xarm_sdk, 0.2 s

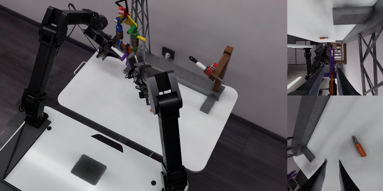R 350 -10 75, 41 6 -91, -73 -58 -37, 27. L 422 154 136, -4 -91 -42, 100 -6 3, 29. Camera -399 -397 1233, 51 27 -82, 48 -88 0
right.set_servo_cartesian([350.2, -10.2, 74.6, -158.0, -11.2, -56.3])
right.set_gripper_position(257)
left.set_servo_cartesian([421.8, 153.7, 135.7, 176.4, 65.3, 83.3])
left.set_gripper_position(277)

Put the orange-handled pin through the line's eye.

right.set_servo_cartesian([343.0, -26.0, 70.6, -166.1, -10.1, -45.2])
right.set_gripper_position(273)
left.set_servo_cartesian([421.9, 153.7, 135.6, 176.5, 65.3, 83.3])
left.set_gripper_position(287)
